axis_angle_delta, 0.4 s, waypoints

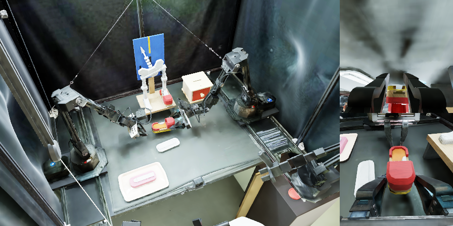R 47 -7 60, 13 92 -37, 99 -14 0, 50. L 62 135 33, -12 -65 -75, 99 -15 -3, 20. Camera -826 349 1153, 63 -26 -73, -38 -92 0

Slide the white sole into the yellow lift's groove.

right position: -3.9 -5.3 0.6; rotation: 0.04 0.02 1.00 5.5; gripper: 3.0
left position: -3.9 -2.2 1.0; rotation: -0.87 0.37 0.33 8.3; gripper: 4.1
